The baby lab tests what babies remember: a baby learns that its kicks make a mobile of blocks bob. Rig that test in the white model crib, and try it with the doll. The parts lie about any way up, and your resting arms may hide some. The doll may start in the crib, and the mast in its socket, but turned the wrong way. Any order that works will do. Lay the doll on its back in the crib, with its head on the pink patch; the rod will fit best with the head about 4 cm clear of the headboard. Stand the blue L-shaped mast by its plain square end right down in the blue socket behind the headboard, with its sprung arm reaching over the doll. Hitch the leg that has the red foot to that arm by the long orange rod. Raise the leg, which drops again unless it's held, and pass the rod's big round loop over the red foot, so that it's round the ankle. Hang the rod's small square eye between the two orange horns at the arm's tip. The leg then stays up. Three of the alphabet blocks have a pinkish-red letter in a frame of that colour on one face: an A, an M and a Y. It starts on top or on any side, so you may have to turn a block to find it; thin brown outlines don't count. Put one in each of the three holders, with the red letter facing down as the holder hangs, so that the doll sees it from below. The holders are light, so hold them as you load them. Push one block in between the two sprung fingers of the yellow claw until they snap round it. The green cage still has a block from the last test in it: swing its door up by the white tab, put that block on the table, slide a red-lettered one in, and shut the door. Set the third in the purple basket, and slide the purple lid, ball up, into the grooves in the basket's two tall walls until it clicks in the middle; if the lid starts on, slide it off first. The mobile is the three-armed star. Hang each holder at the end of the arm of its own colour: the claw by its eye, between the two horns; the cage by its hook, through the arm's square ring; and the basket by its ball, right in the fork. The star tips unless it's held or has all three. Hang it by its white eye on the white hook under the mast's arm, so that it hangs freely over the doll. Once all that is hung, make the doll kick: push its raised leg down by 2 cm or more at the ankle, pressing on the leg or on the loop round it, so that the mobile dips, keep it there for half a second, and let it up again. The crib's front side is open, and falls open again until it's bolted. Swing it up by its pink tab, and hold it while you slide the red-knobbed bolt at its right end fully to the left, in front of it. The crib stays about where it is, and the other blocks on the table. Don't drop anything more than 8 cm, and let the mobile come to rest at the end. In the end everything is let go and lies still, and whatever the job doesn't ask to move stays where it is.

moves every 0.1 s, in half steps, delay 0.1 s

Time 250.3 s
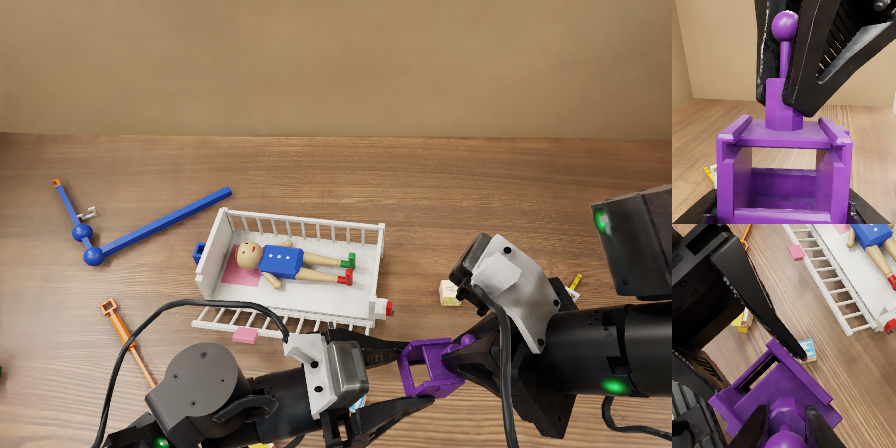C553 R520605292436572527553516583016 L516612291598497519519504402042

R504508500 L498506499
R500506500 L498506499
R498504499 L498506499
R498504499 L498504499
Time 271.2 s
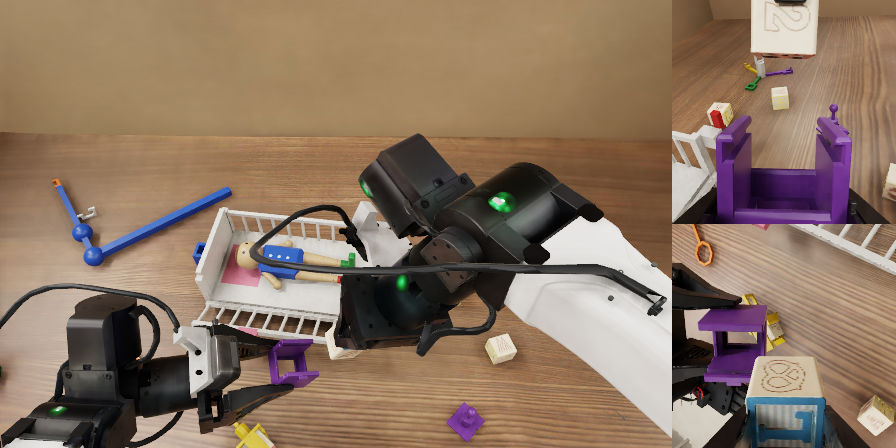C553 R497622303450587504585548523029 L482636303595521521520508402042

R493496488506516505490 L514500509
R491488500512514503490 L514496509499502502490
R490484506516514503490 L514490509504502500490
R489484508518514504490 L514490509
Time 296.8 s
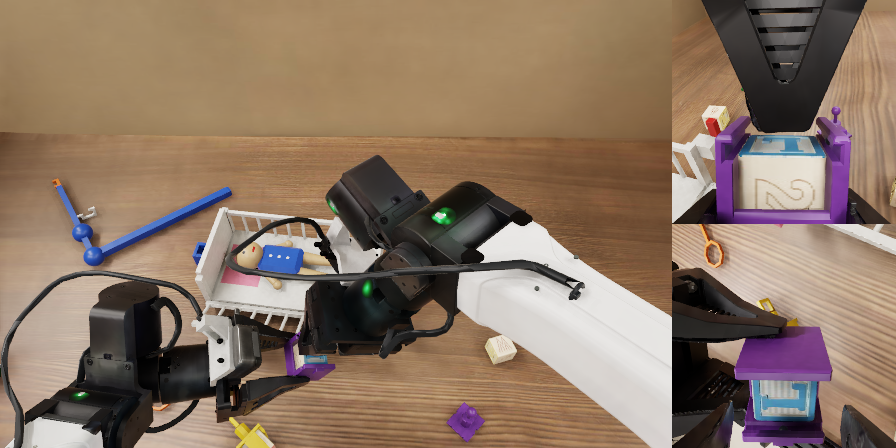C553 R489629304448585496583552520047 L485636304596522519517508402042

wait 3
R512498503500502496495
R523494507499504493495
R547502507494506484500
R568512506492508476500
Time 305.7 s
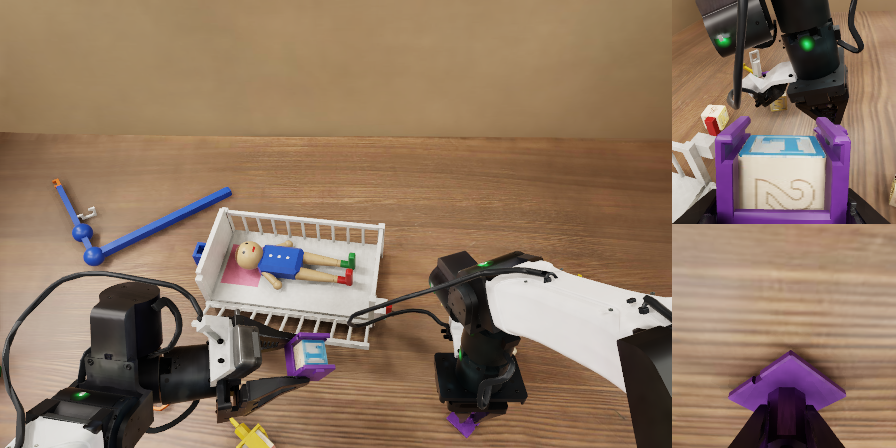C553 R537673297498597475600501498015 L485636304596522519517508402042

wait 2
R496478509504500502490 L500496500504500500490
R492454521509500504490 L499490502506500501490
R483432530516504512490 L500486504509500500490
R475418532520506519490 L500482504513500500490
R476426526517508519490 L501480507513500500490
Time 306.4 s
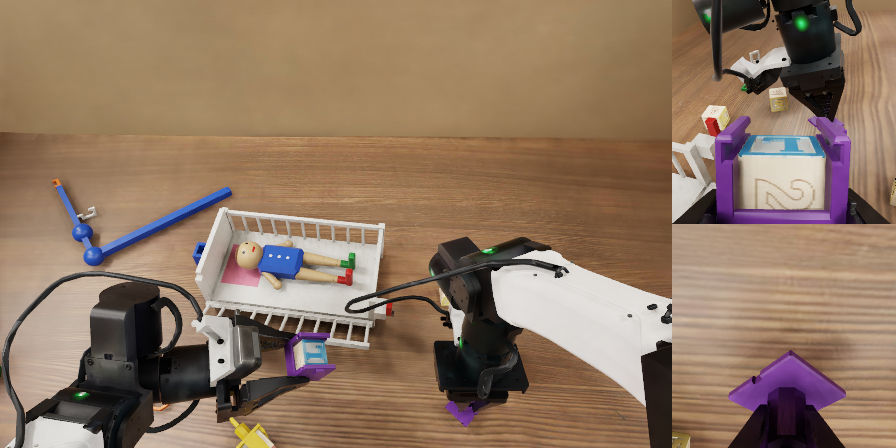C553 R534662302494598482600505498015 L485636304596522519517510402042

R468430525514512522490 L500476509518498500490
R463430522511514528490 L501472512520498501490
R458428522512514530490 L500472513520498501490
R455424520513514533490 L499472515520498501490
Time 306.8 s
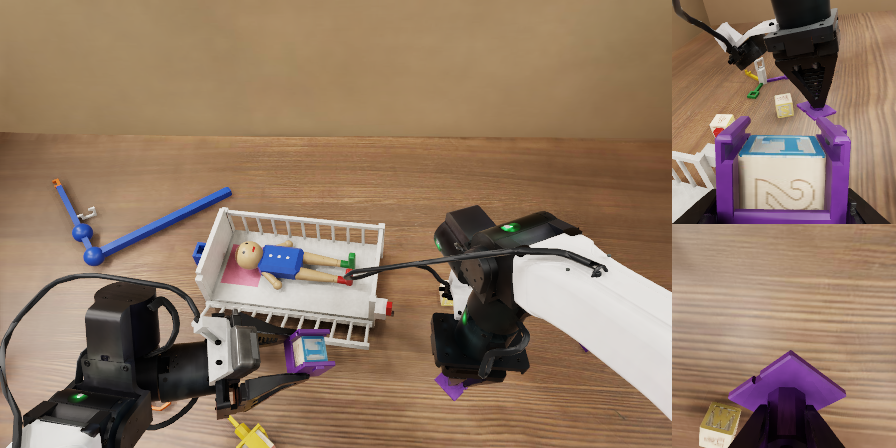C553 R529652306482598491598517494015 L485634305596520520517515403042

R451422518513514533490 L500468518522498500490
R452424517511514532490 L499464520524496501490
R451422518510514534490 L501462521524496501490
R449420518510514534490 L500460522526496501490
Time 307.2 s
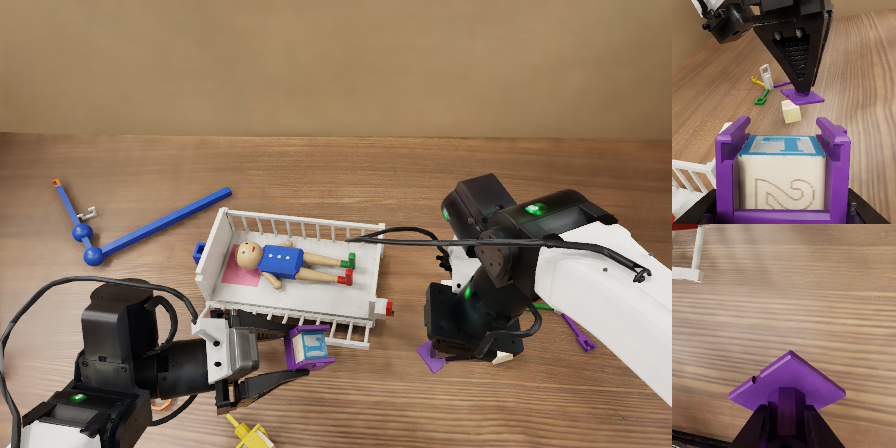C553 R523642310470595499595530489015 L485632306596519521517522404042

R453424515510512534490 L499460524524496501490
R451422514510512534490 L500454527529496501490
R448420515509514536490 L501448530531494500490
R455434514508510529490 L500454527527494500490
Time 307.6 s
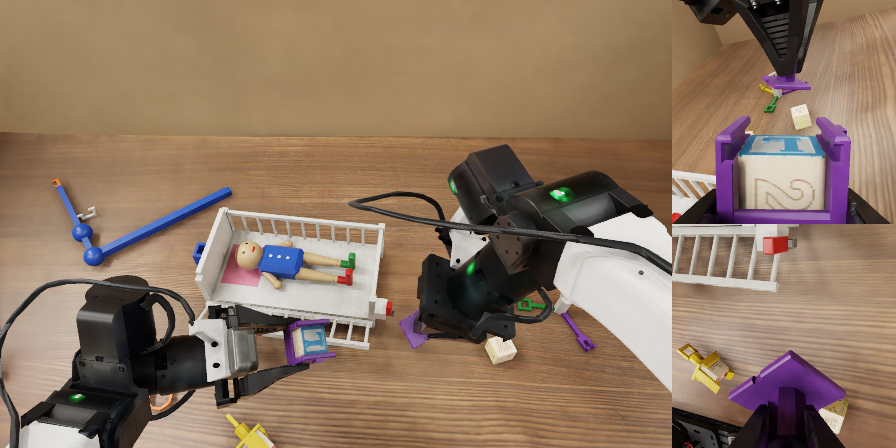C553 R517631313457590507588544485015 L486629307596516522517530406042

R457436515508510529490 L500454527526494501490
R456434517510510529490 L499450529530494501490
R456432517510510529490 L499444533535494501490
R461434512508510529490 L500444531535494501490
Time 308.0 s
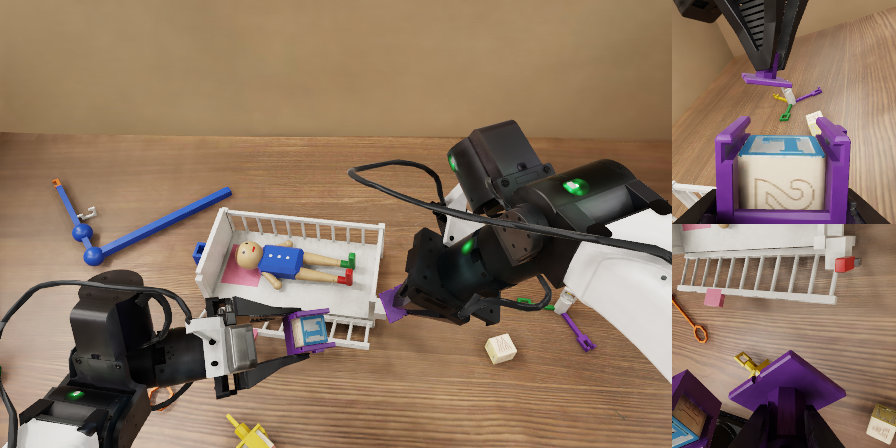C553 R511622316447583515582555482015 L486626309596514524517539410042

R472452507505506522490 L500454527526494501490
R475458506504506520490 L500454527526494501490
R473458505505504518490 L499452529529492501490
R470458503507504517490 L499448530531492500490
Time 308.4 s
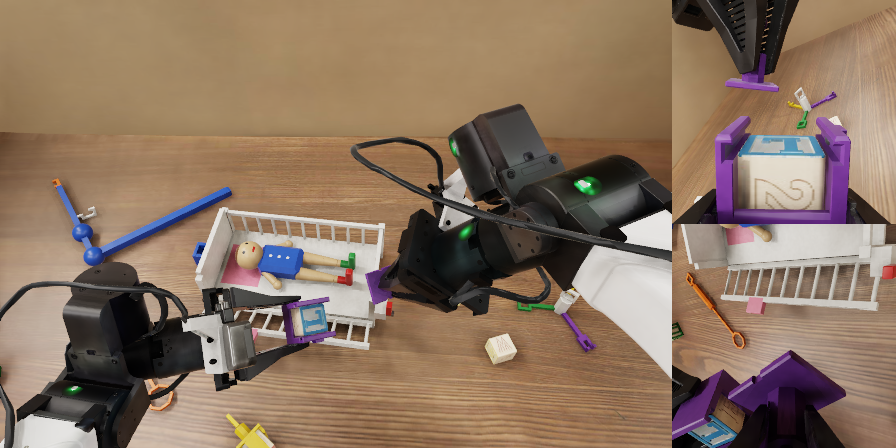C553 R507617318441579519576562480015 L486622311596511526517548414042

R468460498506502514490 L499452529529492501490
R473468491504502511490 L500458527524494501490
R478474491503502508490 L500460527522494500490
R481478493504502506490 L499462526520494501490
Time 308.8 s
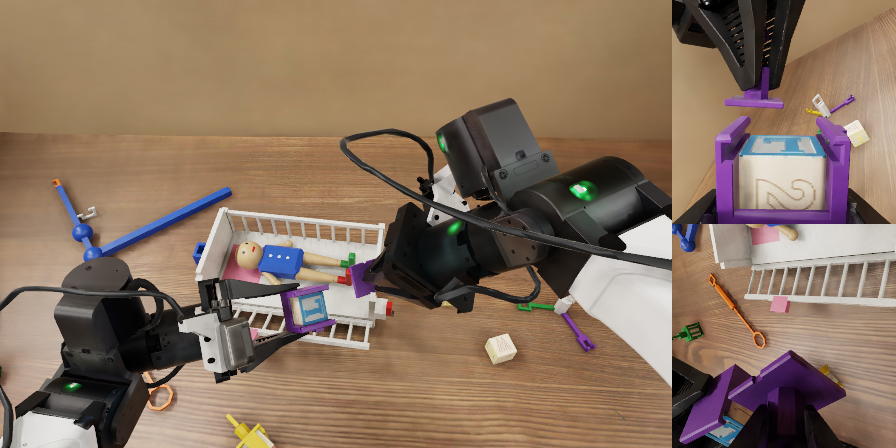C553 R503614317438576521573565480015 L486618312596508527518557420042

R487480498505502504490 L498466521515492501490
R495482502 L499470520513494500490
R499484506505502503490 L498474519511492501490
R499486506505500503490 L498474519511494501490
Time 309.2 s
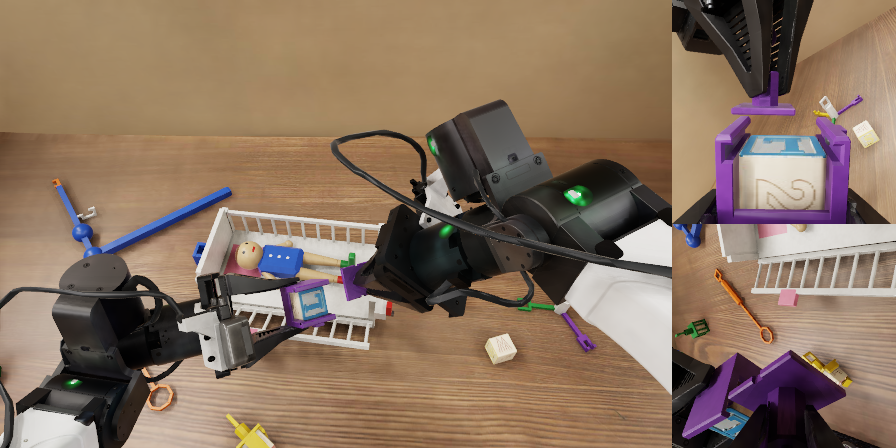C553 R501613316437575520572566479015 L486617313596507527518559422042

R499486506505500503490 L498476519509494500490
R500488504505500503490 L498476517509494500490
R500490504 L499482515506494501490
R501492503 L499488511504494500490
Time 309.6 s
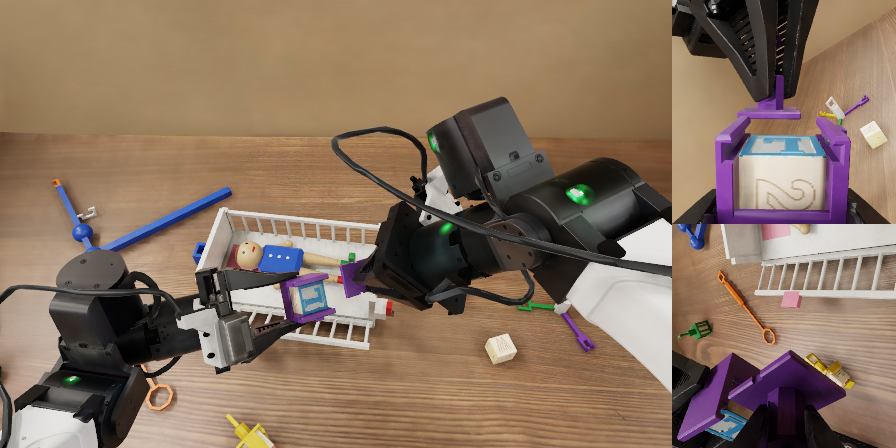C553 R501612316437575521572567480015 L486615315596506529519562424042

R502496501 L499492506
R501496503
hold
hold
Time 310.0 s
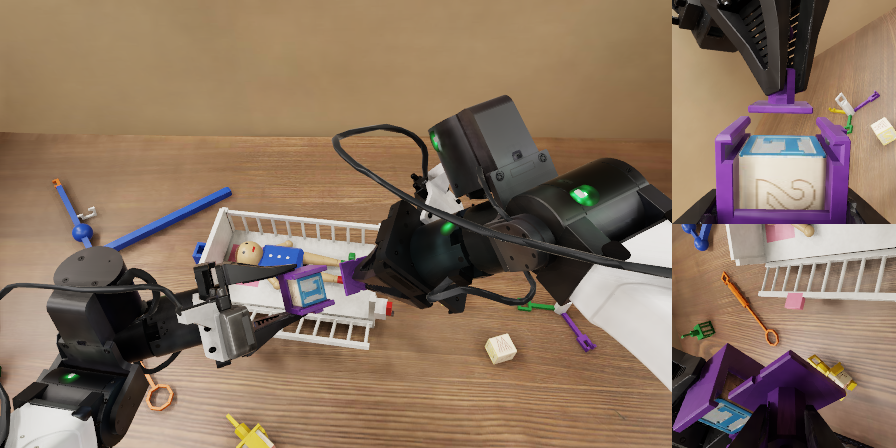C553 R501611316437574522571567480015 L486615316595506531520563425042

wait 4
R504508506
R508514511499500497490
R510520512
R508522511
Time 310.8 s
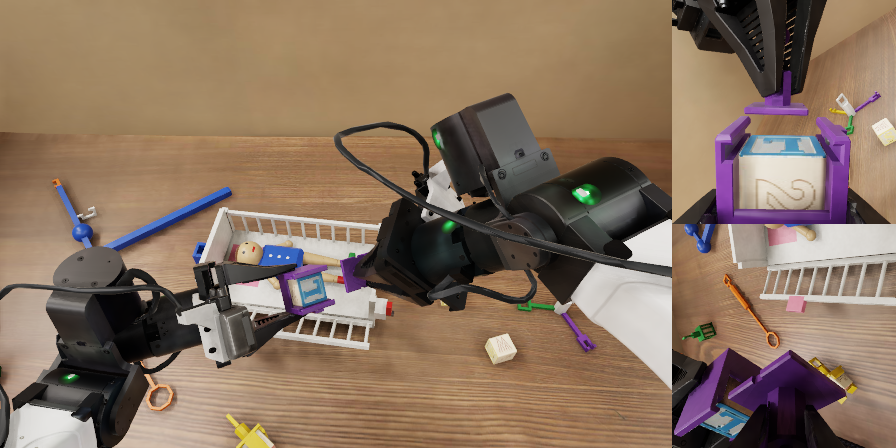C553 R502611317437574523571567481015 L486614315595506531520563425042

R500520504495498497490
R492518498495496497490
R487516494495496497490
R484514492495496497490
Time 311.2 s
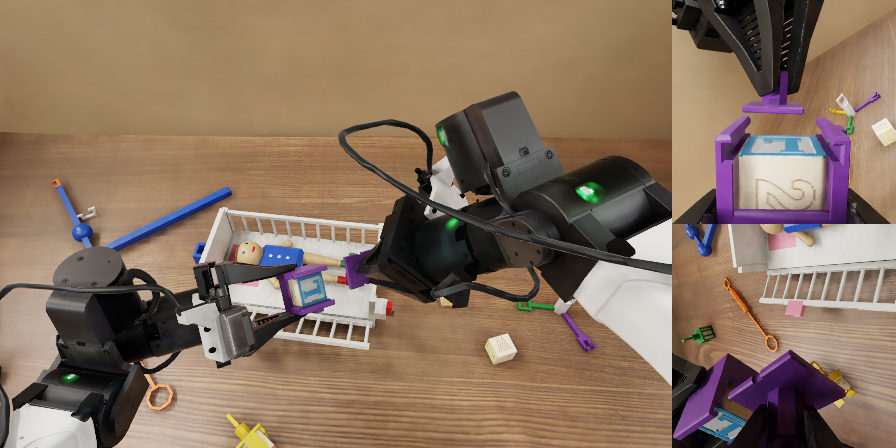C553 R502611318437574524572568482015 L486614315595506531520563425042

R485514495495496497490
R488514497495498497490
R494516499495500497490
R494518499495500497490
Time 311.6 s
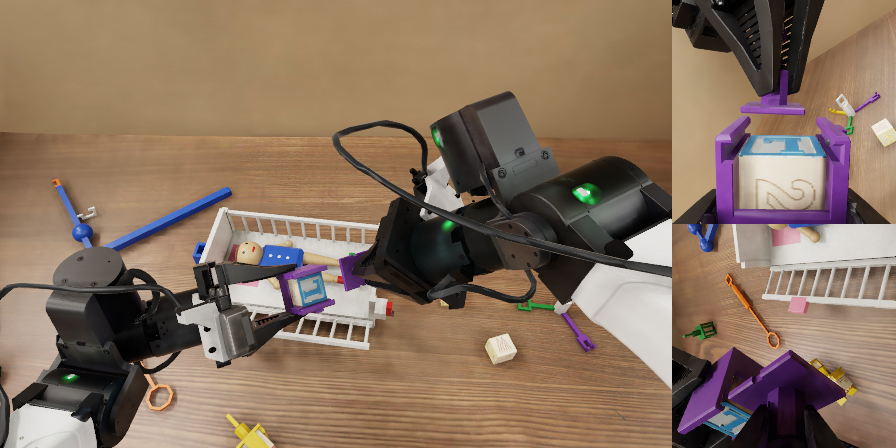C553 R500611317436573523572568483015 L486614315595506531520563425042

R494518499493500497490
R494518499493500497490
R496518500495500497490
R500512500
R502508501
R500508500
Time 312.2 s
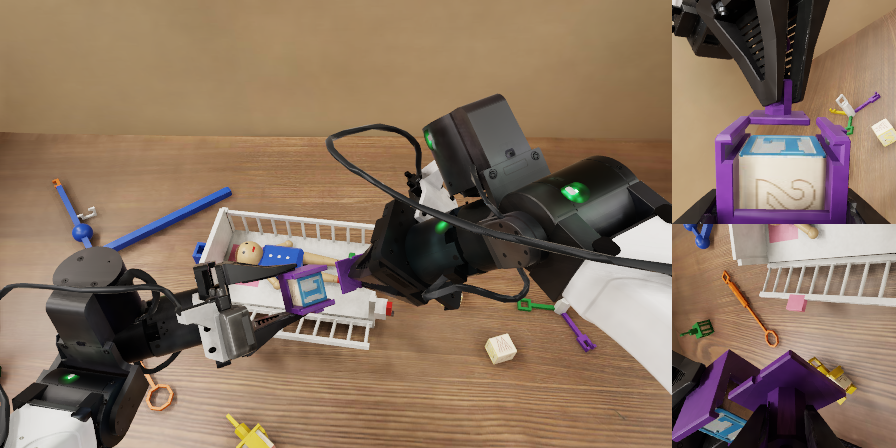C553 R500612317437574522572567483015 L486614315595506531520563425042

R500508500
R501506498
R501504498
R501504498
R501504498
R501504498
R501504498
R501504498
R501504498
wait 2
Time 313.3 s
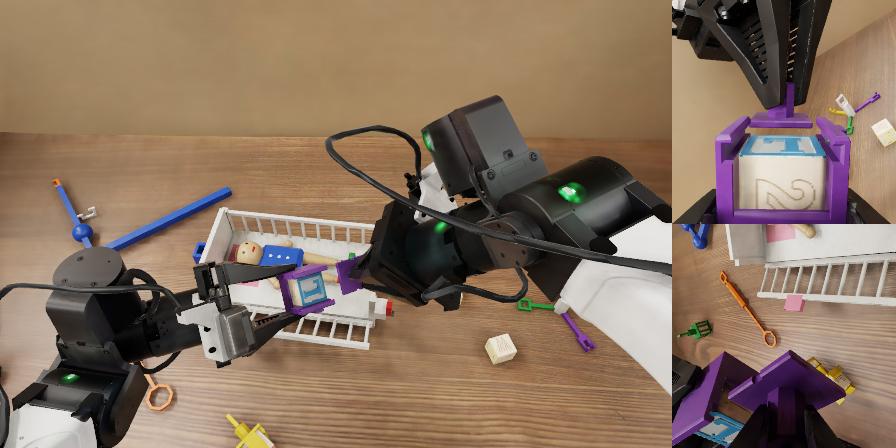C553 R500613317437574522572567482015 L486614315595506531520563425042

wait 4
R499498497
R494494495
R491492491
R492492494
R494492495
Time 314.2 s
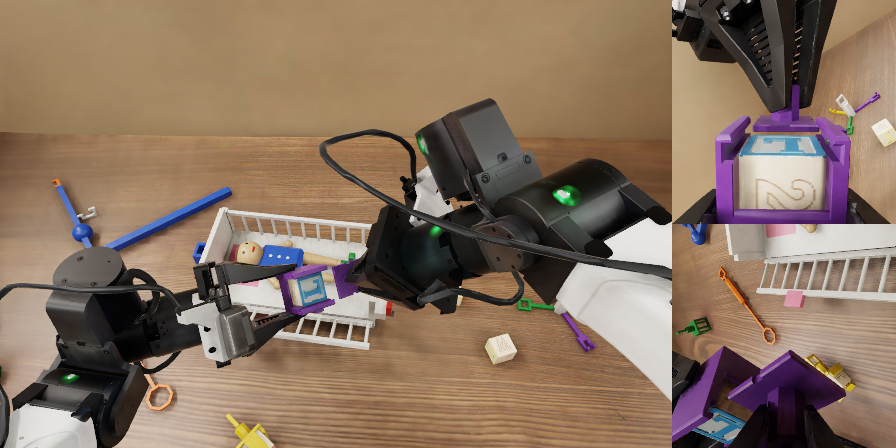C553 R499613316437575520573566482015 L486614315595506531520563425042

R492490494
R490488493
R489486495
R492486498
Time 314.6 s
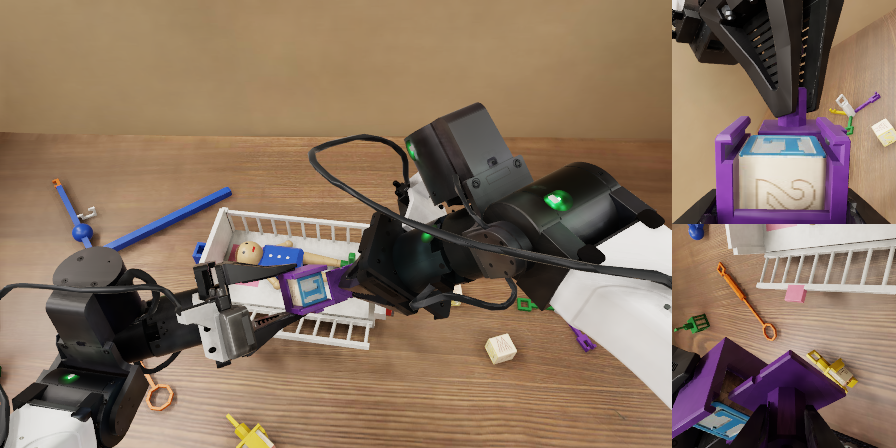C553 R497613315438576520574565482015 L486614315595506531520563425042

R496486500502502501490
R496484500
R496482500
R496482500
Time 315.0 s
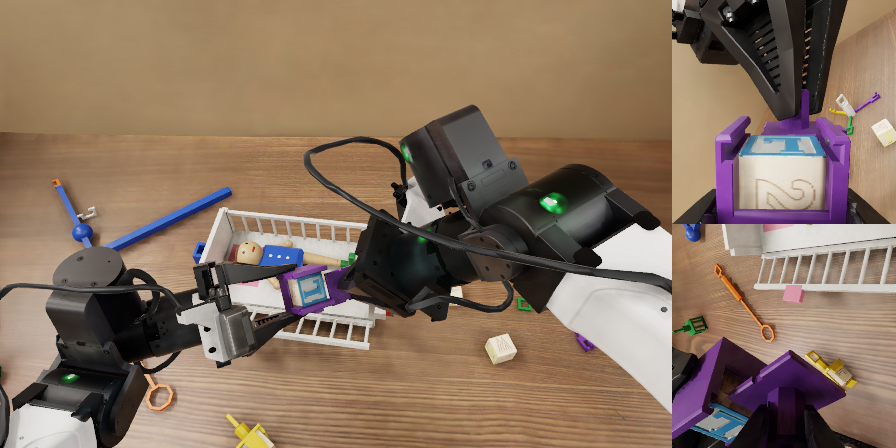C553 R497613315438576520574565481015 L486614315595506531520563425042

R496482500
R496482500
R496484500
R496486500
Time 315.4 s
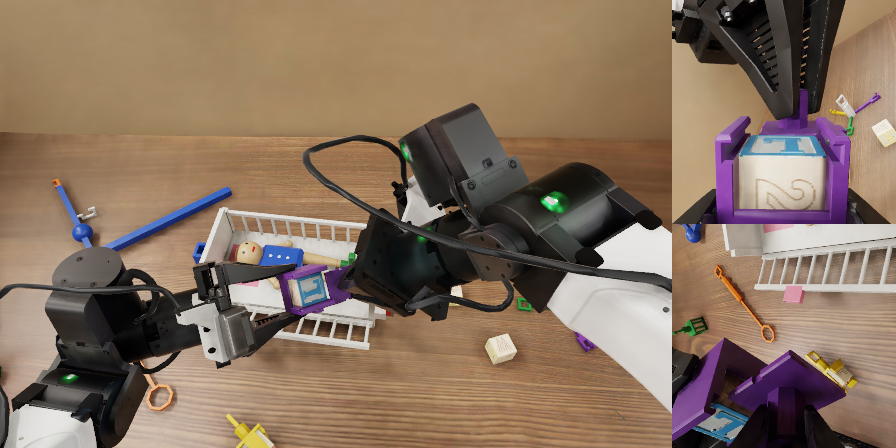C553 R497612315439576521574565481015 L486614315595506531520563425042

R496490498
R496492498
R496494498
R496494498
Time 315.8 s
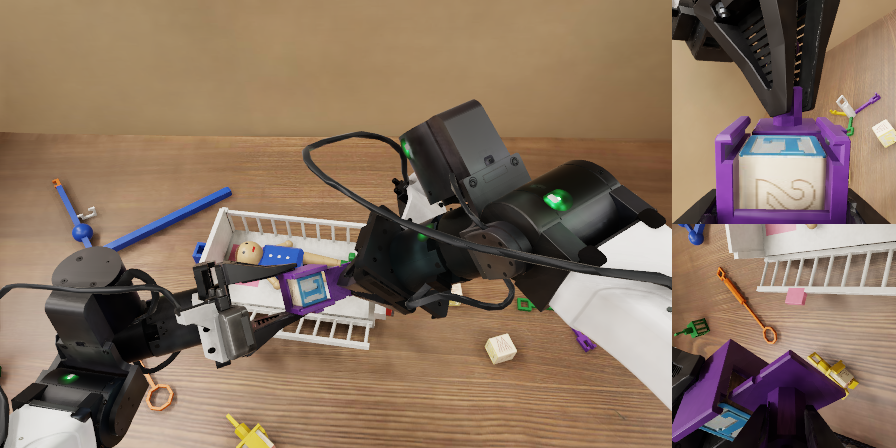C553 R497612315438576522574565481015 L486614315595505530520563425042

R496494498 L499504502
R496496498 L499504502
R496496498 L499504502
R496496498 L499504502
R496496498 L500504500
R496496498 L499504502
R496496498 L499504502
R496496498
R496496498
R496496498
R496496498 L500504500
R496498498 L500504500
R506500505499500502490
R517502511
R527504518
R536510522
R536514522503504495490
R532510518504506491490
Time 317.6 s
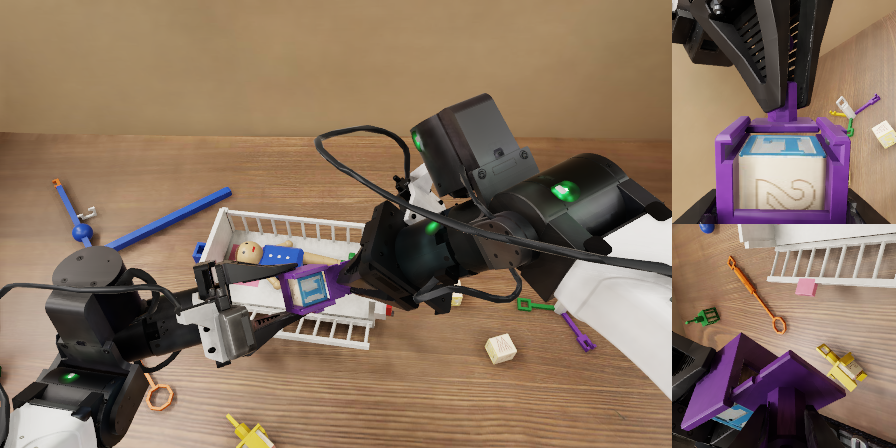C553 R497611315433573517570569483015 L486614315595505530520563425042

R526510515507508490490 L499504502
R521506512507508490490 L497504501
R515506510505508489490 L499504502
R514504509505510489490 L500504500
R512504508505510489490 L500504500
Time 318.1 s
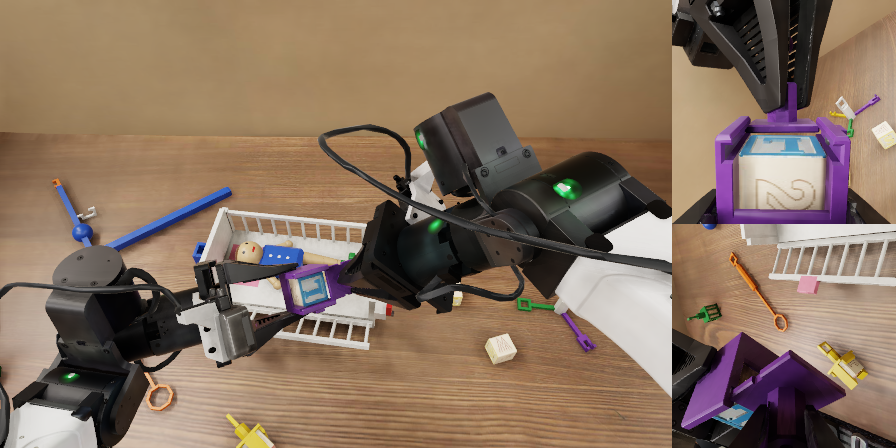C553 R497611315433573517571569483015 L486614315595505530520563425042

R508502506505510489490 L500504500
R507502503504510491490 L498504499
R504502502504508491490 L498504499
R505502503504508491490 L501504498
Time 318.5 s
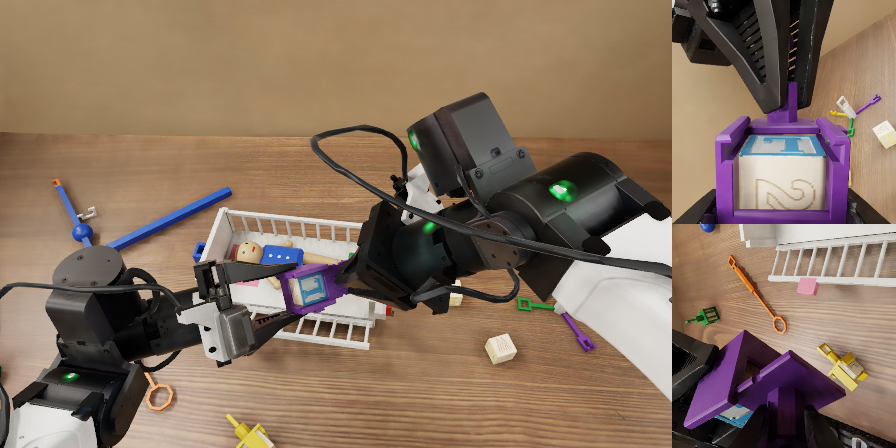C553 R496610314435574518571568482015 L486614315595505530520563425042

R505502503503508493490 L501504498
R508504502503506493490
R510504503503506495490
R510504503505506494490
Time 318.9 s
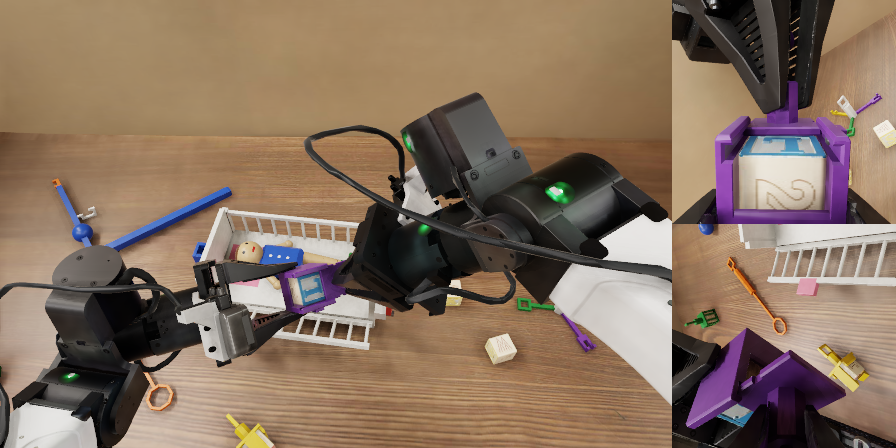C553 R496610314435574518572567482015 L486614315595505530520563425042

R510504503503506493490
R510504503504504495490
R511502505504504495490
R511502505504504495490
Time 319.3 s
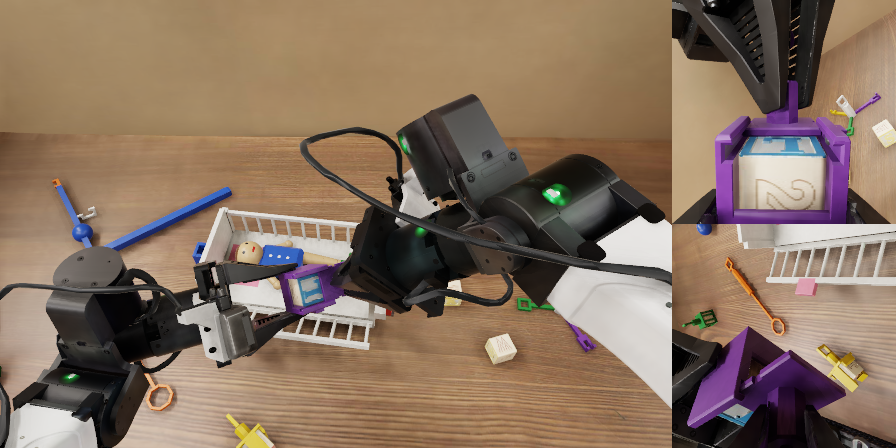C553 R495610314436575519572567482015 L486614315595506530520563425042

R511502505504504497490
R511502505
R511504505
R509502504
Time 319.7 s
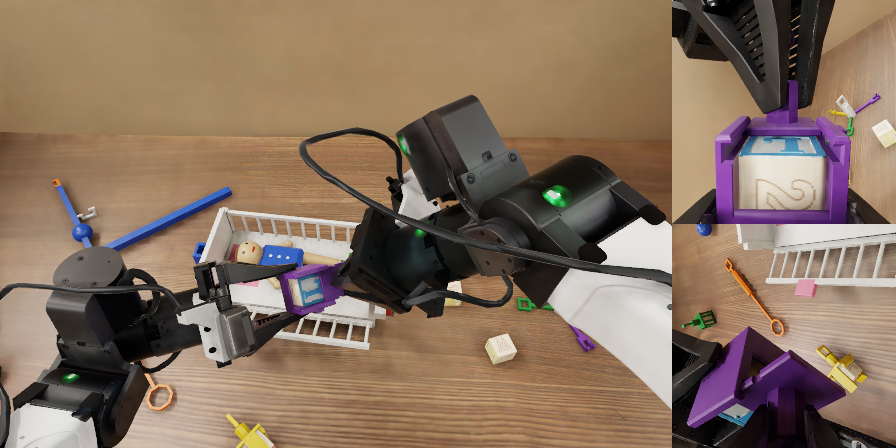C553 R495610314436575520572567482015 L486614315595506530520563425042

R507502503
R505502503
R505502503
R505502503
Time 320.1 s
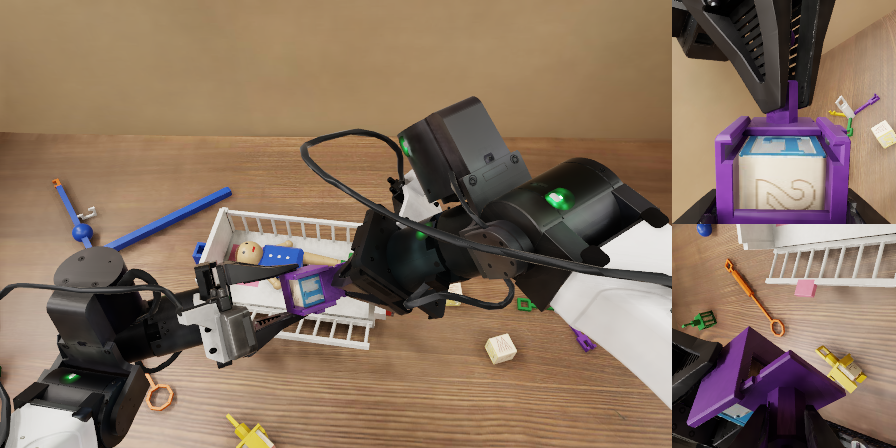C553 R496610314436574520572567482015 L486614315595506530520563425042

R505502504
R503502504
R500506500499500497509
R499512497
R491508496497498501500
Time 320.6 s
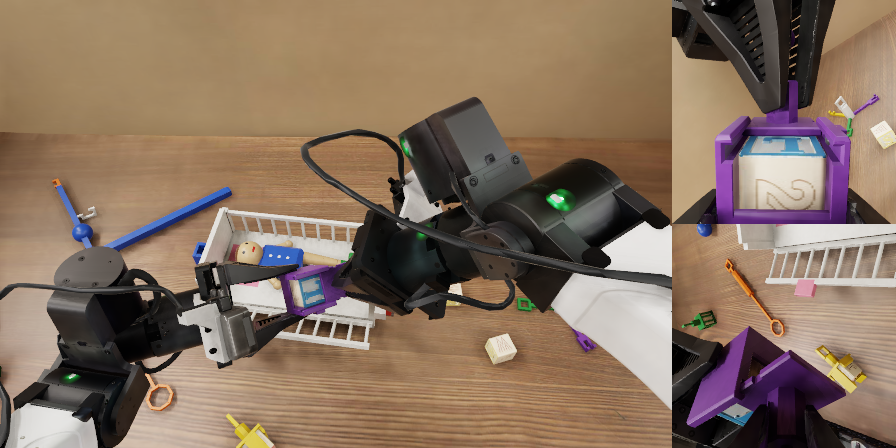C553 R496610314436574520572567482016 L486614315595506530520563425042

R485506495498496504500
R482502491496496503500
R477500489496496503500
R477498489496496503500
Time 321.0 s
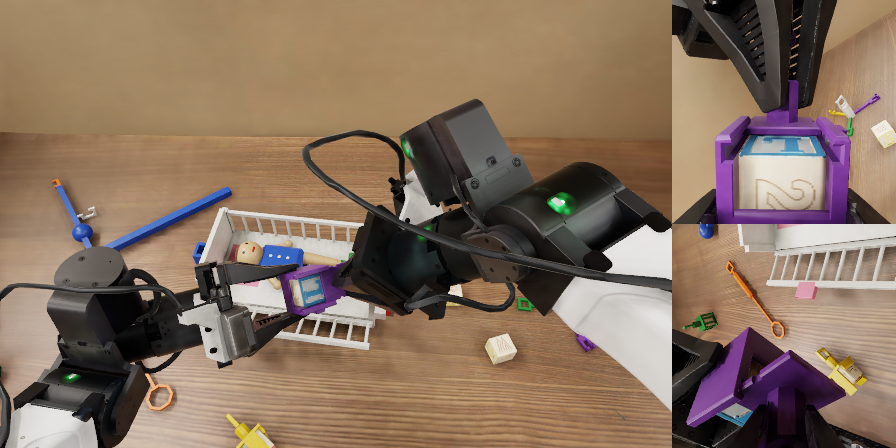C553 R496611314436574521572567483016 L486614315595506530520563425042

R473498487496496503500
R469496485496494505500
R470496483496494505500
R474496485496496505500
